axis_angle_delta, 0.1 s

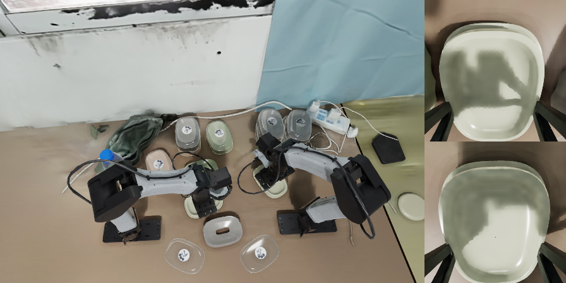R 166 -209 25, -2 -1 -100, 50 -87 0, 88. L 93 61 27, 0 0 -100, -94 -35 0, 87. Camera -151 24 973, 46 -1 -89, -4 -100 -1

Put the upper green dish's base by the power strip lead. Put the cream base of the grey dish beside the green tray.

right position: -0.1 -0.3 -0.5; rotation: 0.15 0.20 -0.97 0.7; gripper: 8.3
left position: -0.3 0.4 -0.7; rotation: 0.74 0.67 -0.09 0.8; gripper: 8.2
